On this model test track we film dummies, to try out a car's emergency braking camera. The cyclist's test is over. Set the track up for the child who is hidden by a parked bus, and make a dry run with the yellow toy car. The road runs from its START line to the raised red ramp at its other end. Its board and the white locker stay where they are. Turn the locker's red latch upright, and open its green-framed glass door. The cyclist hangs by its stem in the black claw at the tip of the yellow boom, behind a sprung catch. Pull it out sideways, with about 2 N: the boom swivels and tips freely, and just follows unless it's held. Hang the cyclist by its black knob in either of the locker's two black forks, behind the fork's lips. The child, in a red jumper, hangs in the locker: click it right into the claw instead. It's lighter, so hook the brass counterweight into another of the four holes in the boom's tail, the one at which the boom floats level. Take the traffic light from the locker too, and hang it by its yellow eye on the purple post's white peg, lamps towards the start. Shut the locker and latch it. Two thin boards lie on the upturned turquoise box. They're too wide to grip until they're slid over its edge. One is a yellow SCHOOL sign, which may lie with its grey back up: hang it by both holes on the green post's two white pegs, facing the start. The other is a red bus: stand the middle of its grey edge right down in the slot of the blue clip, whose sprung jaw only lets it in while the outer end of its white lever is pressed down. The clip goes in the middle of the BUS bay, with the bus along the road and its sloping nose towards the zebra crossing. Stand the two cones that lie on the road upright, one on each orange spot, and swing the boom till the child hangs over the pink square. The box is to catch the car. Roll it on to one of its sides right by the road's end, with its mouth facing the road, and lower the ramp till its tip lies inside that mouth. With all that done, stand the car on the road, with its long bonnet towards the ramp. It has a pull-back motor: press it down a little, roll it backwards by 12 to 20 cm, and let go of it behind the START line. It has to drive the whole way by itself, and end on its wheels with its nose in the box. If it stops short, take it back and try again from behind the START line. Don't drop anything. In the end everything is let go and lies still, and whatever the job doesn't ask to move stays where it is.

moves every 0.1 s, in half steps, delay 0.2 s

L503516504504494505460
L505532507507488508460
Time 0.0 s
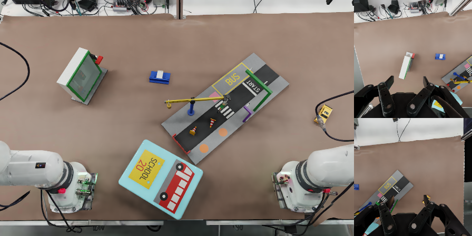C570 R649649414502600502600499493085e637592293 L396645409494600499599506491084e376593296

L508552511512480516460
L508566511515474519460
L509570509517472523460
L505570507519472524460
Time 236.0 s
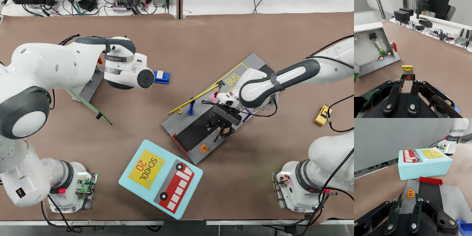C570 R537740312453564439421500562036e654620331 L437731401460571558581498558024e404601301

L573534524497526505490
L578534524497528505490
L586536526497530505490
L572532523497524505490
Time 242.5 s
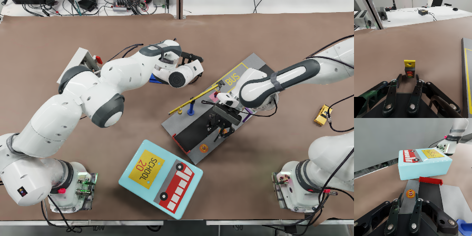C570 R537740312453564439421500562036e654620331 L522759421526571565593500463042e431650324

L507480504
L504480505
L503484504
L500490504
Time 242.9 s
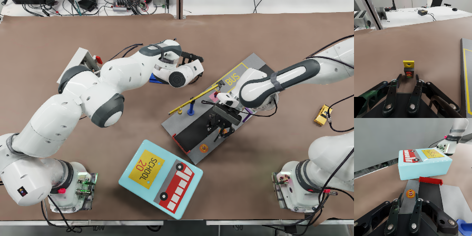C570 R537740312453564439421500562036e654620331 L522758421527571565593500462042e431649324

L497496501
L496502500
L496504498
L496504498
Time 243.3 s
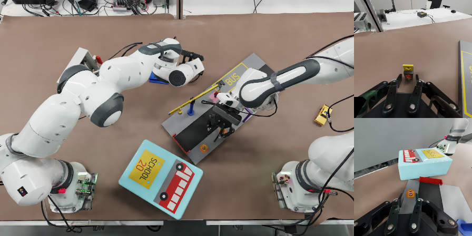C570 R537740312453564439421500562036e654620331 L523756421527571565593500462042e431649324

L496504498
L494494490
L492484482
L487476474
L486466467
L480446457
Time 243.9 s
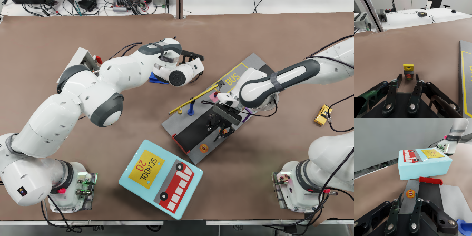C570 R537740312453564439421500562036e654620331 L523756421527571565593500462042e431647323

L476430453
L472424451
L469424452
L472446464
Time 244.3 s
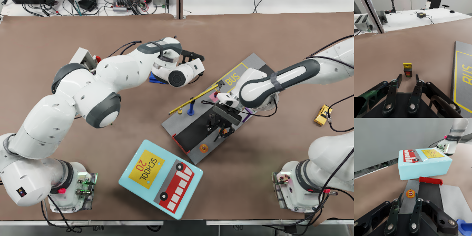C570 R537740312453564439421500562036e654620331 L522749416527571565592500462042e430640320

L474468477
L478486486
L483496493
L487498495
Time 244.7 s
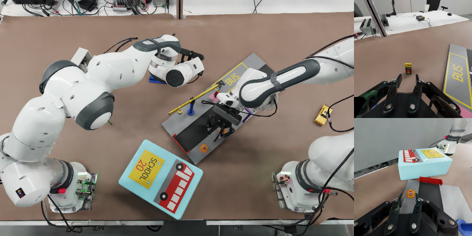C570 R537740312453564439421500562036e654620331 L520742412527571565592500461042e429633316

L493496496
L499492497
L501490498
L503492499
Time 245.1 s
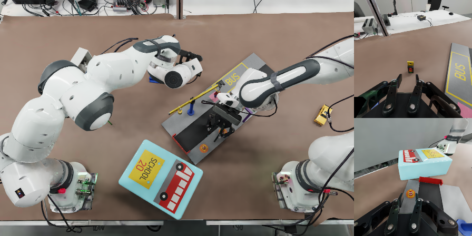C570 R537740312453564439421500562036e654620331 L518743411526571566593501463042e429632316

L500496500
hold
hold
L500504500
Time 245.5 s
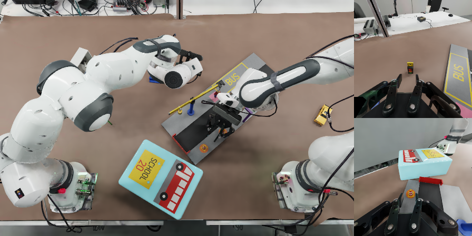C570 R537740312453564439421500562036e654620331 L518741411526571566593501463042e429631315

hold
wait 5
R499482511497506494506 L493478496497502501460
R497464519492510489506 L484454491495502502460
R494440531486518479506 L473424483494502503460
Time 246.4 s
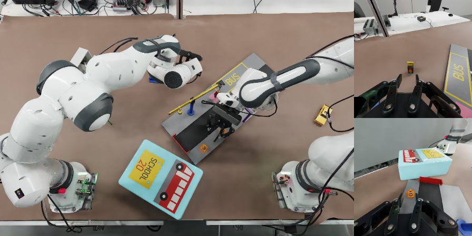C570 R537740312453564439421500562036e654619331 L518741411526571566593500463042e428630315

R494424540483522473500 L463400475491502504473
R498416549483522468500 L456394472490502506488
R501416553483522464500 L452396467489500508500
R504416552485522460500 L447400464488500509500
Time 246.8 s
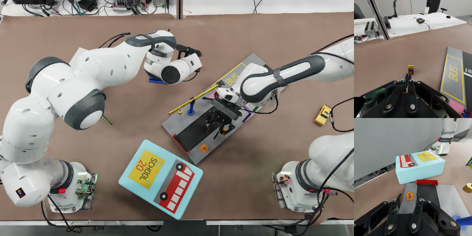C570 R534731316450561438428511569042e656617328 L517730410528572564592499461000e422623314

R503416554485524460500 L444402460488500509500
R502416551486524458500 L443404458487502511500
R502416551485524460500 L439406458485502510500
R500418550487524461500 L434412455485502510500
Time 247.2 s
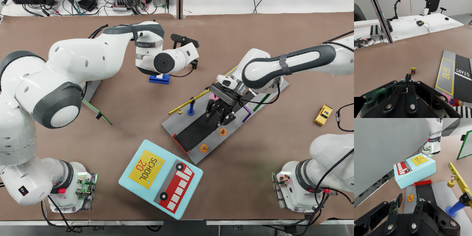C570 R534718322452562438440529575042e655610321 L511713407528574561592499460000e412611310

R499420552489524462500 L430420453484502512500
R497422551489524462500 L422430446483504511500
R497422548489524462500 L418438442482504513500
R496424550490524465500 L414450437481504515500
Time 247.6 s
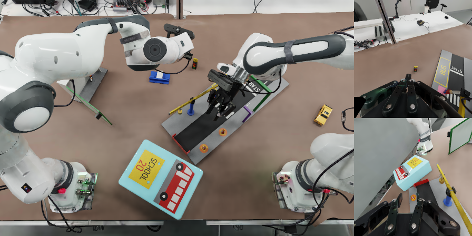C570 R533707329454563438455544578042e652604315 L503700402526579556591499459000e402602304

R494426549490524465500 L410460435479506514500
R497442539493518471500 L429474446483504511500
R495452538495518472500 L429484443483506511500
R493458537496520470500 L425492441481506510500
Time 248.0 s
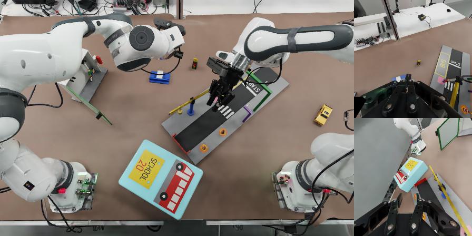C570 R532697335456565438470555578042e649601311 L492692395523584550591500458000e394596296

R493464535495518472500 L435496444481506510500
R493470537495518472500 L427494442481506510500
R490474540495518472500 L423494437481506510500
R490478535496516475500 L435494444482506508500
